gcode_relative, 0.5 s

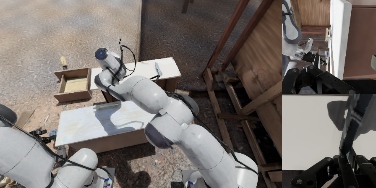R 664 257 417, 45 8 -89, -20 98 -1, 11. L 228 571 371, 42 -91 1, 0 -1 -100, 88. Camera 3 7 1111, 57 5 -82, 3 -100 -4

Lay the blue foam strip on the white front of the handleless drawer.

T1 G91 G1 X-1.1 Y-0.6 Z-6.8 A0.1 B-0.1 C-0.1 S0.0
T2 G91 G1 X0.0 Y0.0 Z0.0 A0.0 B0.0 C0.0 S88.4
